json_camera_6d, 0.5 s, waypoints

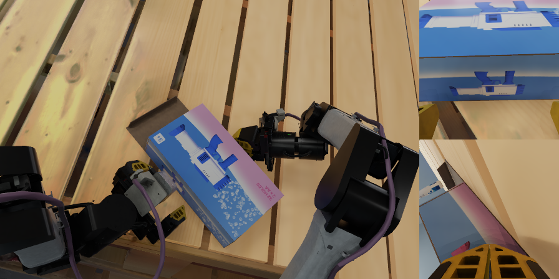R 53 6 800, -96 -5 29, 13 81 58, 0. L -91 99 706, 58 -32 75, 65 74 -18, 94. Camera 709, 26 -44 -86
{"right": {"position": [0.053, 0.006, 0.800], "rotation": [0.261, -0.588, 0.766, 0.128, 0.807, 0.576], "gripper": 0.000}, "left": {"position": [-0.091, 0.099, 0.706], "rotation": [0.497, -0.591, -0.636, 0.647, 0.740, -0.182], "gripper": 0.094}}

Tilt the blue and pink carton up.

{"right": {"position": [0.045, 0.004, 0.785], "rotation": [0.263, -0.603, 0.753, 0.129, 0.796, 0.592], "gripper": 0.000}, "left": {"position": [-0.080, 0.089, 0.715], "rotation": [0.495, -0.583, -0.644, 0.642, 0.745, -0.181], "gripper": 0.094}}
